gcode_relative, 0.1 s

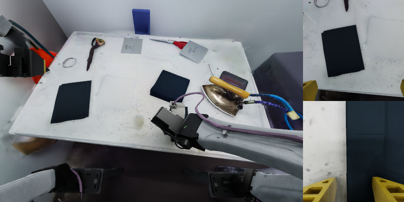R 222 -81 17, 43 -3 -90, -4 -100 2, 39. L 278 359 311, 49 0 -87, 1 -100 0, 94. Camera 63 12 552, 46 2 -89, 2 -100 -1

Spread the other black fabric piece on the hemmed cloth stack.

T1 G91 G1 X0.0 Y0.0 Z0.0 A0.0 B0.0 C0.0 S39.7
T2 G91 G1 X0.0 Y0.0 Z0.0 A0.0 B0.0 C0.0 S94.4
